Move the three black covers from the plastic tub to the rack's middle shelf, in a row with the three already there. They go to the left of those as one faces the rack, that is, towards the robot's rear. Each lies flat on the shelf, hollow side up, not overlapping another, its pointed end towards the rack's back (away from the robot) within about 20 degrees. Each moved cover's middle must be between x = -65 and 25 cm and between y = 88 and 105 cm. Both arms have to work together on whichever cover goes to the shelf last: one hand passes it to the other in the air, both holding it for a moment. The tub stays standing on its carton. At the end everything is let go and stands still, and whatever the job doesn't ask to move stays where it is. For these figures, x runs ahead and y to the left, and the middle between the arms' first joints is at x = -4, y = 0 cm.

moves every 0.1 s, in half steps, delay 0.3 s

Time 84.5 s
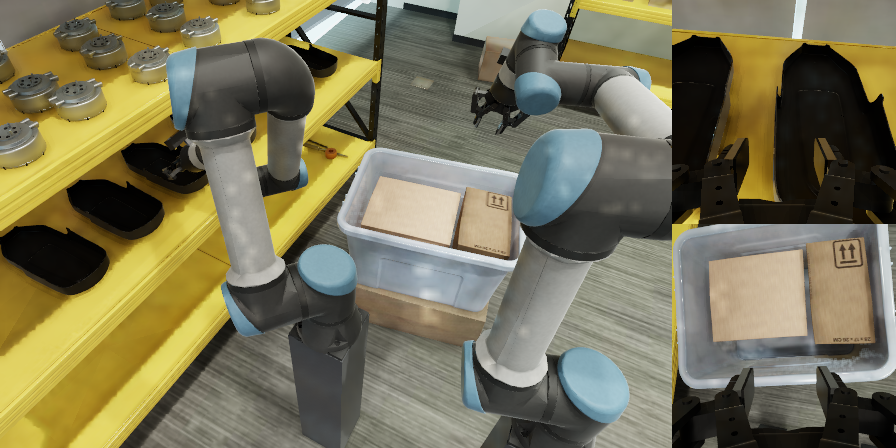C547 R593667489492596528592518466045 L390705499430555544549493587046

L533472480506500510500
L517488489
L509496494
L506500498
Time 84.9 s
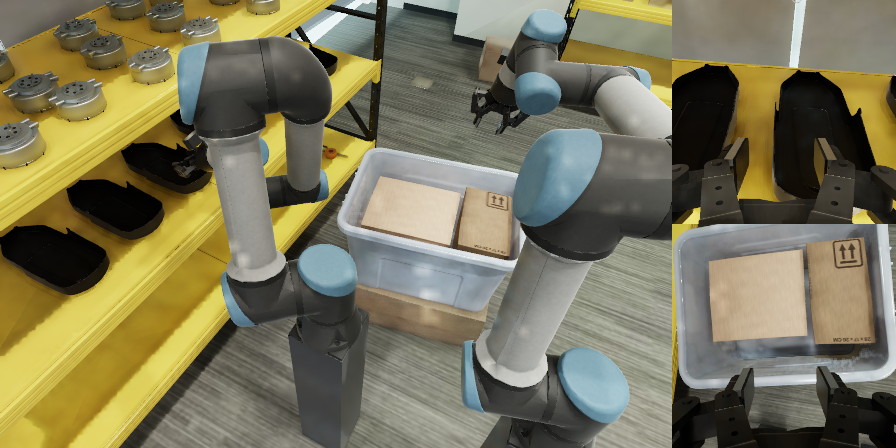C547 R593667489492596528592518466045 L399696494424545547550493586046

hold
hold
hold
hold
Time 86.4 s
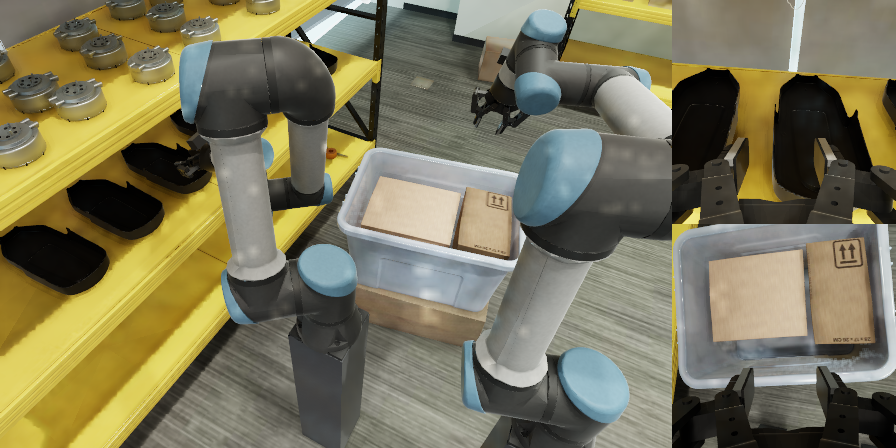C547 R593667489492596528592518466045 L400696494424544548550493586046

done
